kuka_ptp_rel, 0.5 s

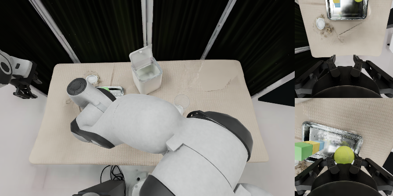R joints 35 34 15 -107 -13 140 87, 425 227 68, 0 0 -100, -97 -26 0, 64. L joints 14 10 14 -121 -4 131 75, 504 512 202, 0 0 -100, -100 0 0, 64. Camera 194 -11 853, 39 2 -92, 2 -100 -1

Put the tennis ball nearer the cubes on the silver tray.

R: PTP_REL {A1 -0.08, A2 0.05, A3 0.11, A4 0.05, A5 -0.10, A6 -0.03, A7 0.07}
R: GRIP(24.0)
L: GRIP(63.6)
